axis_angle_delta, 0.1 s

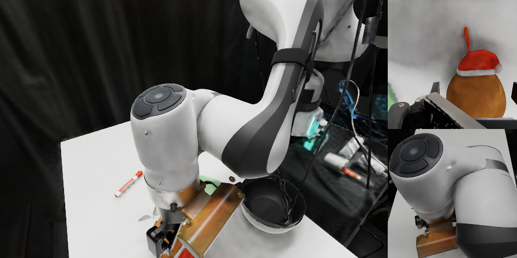R 621 159 99, -2 -1 -100, 95 32 -2, 84. Camera 704 366 538, -42 -71 -56, -85 53 -3

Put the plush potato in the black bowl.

position: 1.1 0.3 -5.1; rotation: 0.23 -0.69 -0.69 2.0; gripper: 8.3
